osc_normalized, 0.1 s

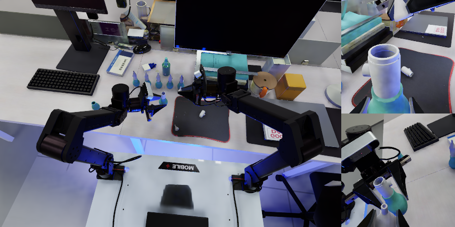R 292 13 216, 6 98 -20, 90 -14 -41, 19. L 280 88 150, 31 -93 -17, -95 -32 1, 38. Camera -156 32 819, 49 2 -87, 7 -100 1

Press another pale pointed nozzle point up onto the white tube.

[-0.001, 0.047, 0.010, 0.065, -0.066, 0.059, 1.00, 0.000, 0.000, 0.000, 0.000, 0.000, 0.000, 1.00]
